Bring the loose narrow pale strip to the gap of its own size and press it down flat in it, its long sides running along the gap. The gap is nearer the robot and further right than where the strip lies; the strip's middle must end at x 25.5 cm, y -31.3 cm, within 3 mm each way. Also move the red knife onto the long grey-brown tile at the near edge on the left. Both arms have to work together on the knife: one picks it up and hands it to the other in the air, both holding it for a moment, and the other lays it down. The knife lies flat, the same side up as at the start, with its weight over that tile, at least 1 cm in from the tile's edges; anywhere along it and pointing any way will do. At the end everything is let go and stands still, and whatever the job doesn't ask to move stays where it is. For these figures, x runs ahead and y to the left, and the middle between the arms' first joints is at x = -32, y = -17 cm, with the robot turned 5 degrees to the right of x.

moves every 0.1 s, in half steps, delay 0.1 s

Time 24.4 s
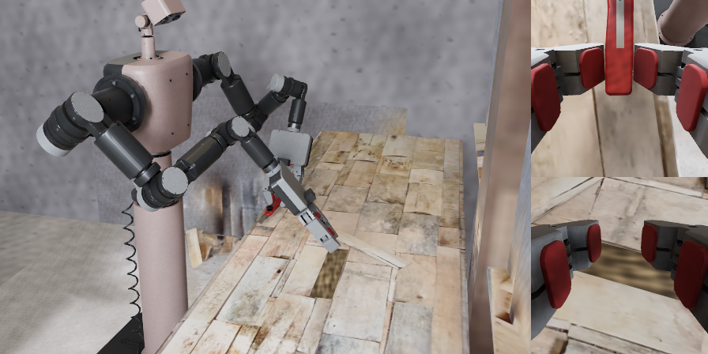C520 R549687640562578499497501400047e444631604 L513706751479588458410499543020e495645827

hold
L500500500500500500526
L500500500500500500526
L500500500500500500506
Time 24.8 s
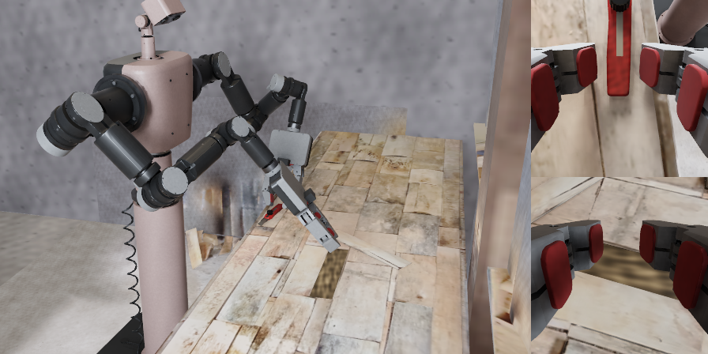C520 R549687640562578499497501400047e444631604 L513706751479588458410499543046e495645827

hold
hold
hold
hold
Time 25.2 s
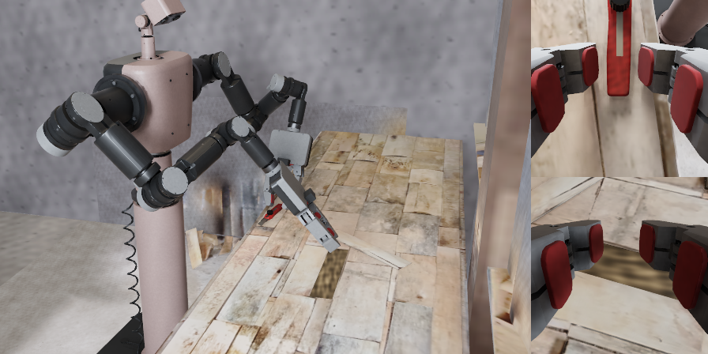C520 R549687640562578499497501400046e444631604 L513706751479588458410499543045e495645827

hold
hold
hold
hold
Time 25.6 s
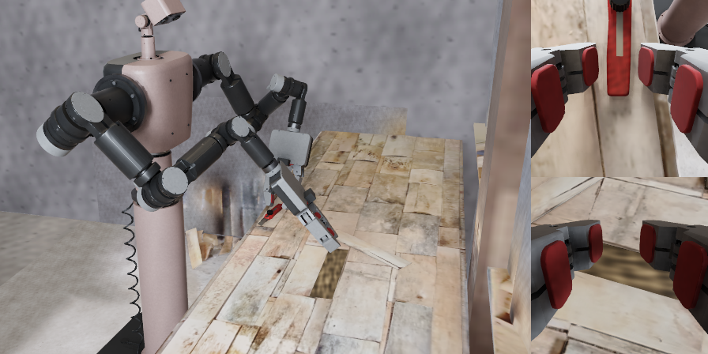C520 R549687640562578499497501400043e444631604 L513706751479588458410499543045e495645827

hold
hold
hold
hold
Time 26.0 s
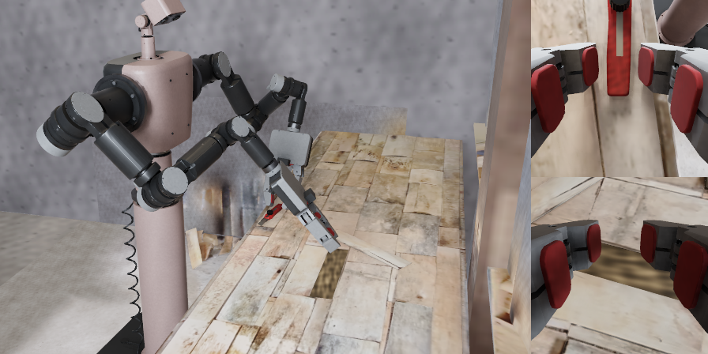C520 R549687640562578499497501400044e444631604 L513706751479588458410499543045e495645827

hold
hold
hold
hold
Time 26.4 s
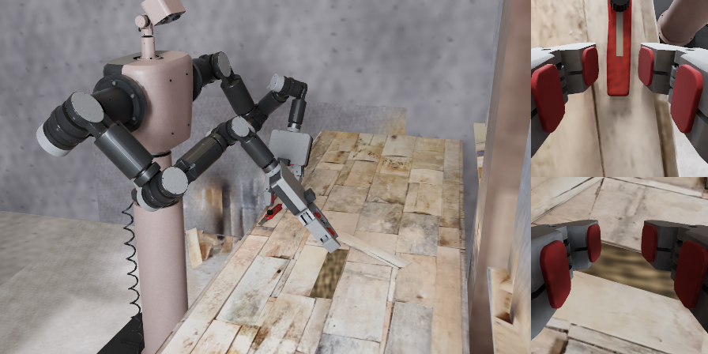C520 R549687640562578499497501400046e444631604 L513706751479588458410499543045e495645827

hold
hold
hold
hold
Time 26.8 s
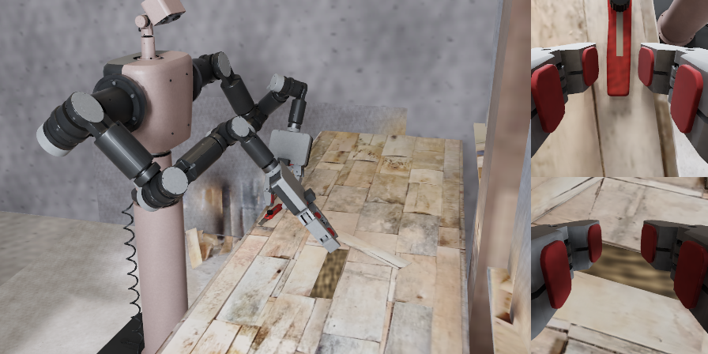C520 R549687640562578499497501400048e444631604 L513706751479588458410499543045e495645827

hold
hold
hold
hold
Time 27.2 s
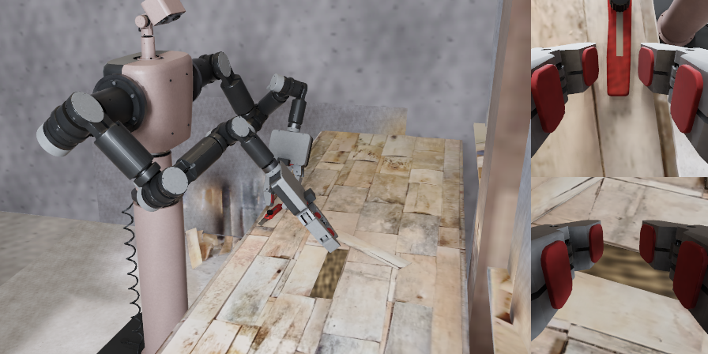C520 R549687640562578499497501400047e444631604 L513706751479588458410499543045e495645827

hold
hold
hold
hold
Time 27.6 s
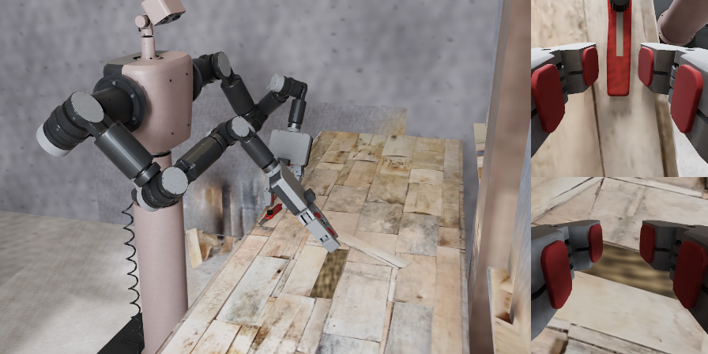C520 R549687640562578499497501400044e444631604 L513706751479588458410499543045e495645827

hold
hold
hold
hold
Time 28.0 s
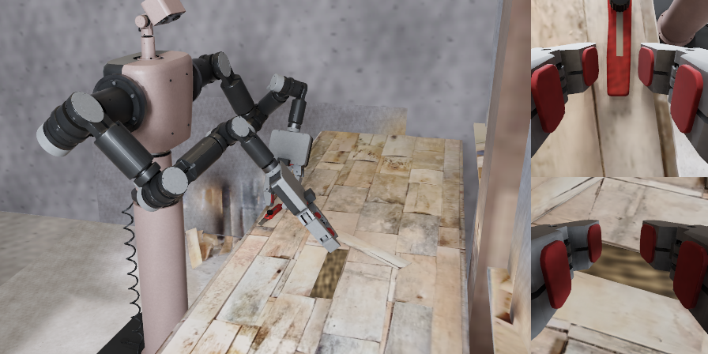C520 R549687640562578499497501400043e444631604 L513706751479588458410499543045e495645827

hold
hold
hold
hold
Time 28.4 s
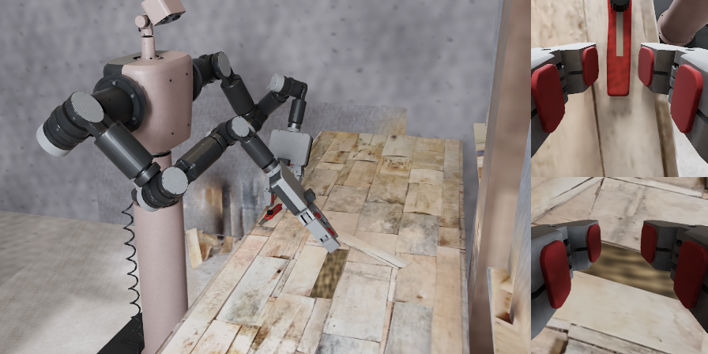C520 R549687640562578499497501400045e444631604 L513706751479588458410499543045e495645827

hold
hold
hold
hold
